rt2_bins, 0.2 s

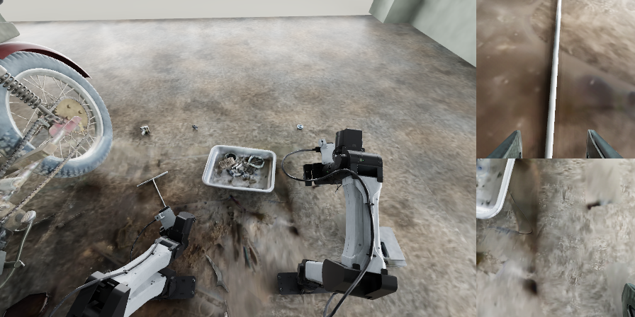R 276 -294 310, 46 0 -89, 3 -100 1, 98. L 238 272 44, 67 43 -61, 58 -81 7, 41. Camera -101 -7 892, 62 -2 -78, -3 -100 -1

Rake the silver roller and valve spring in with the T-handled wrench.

0 128 128 128 128 128 128 0 131 130 119 129 131 127 152
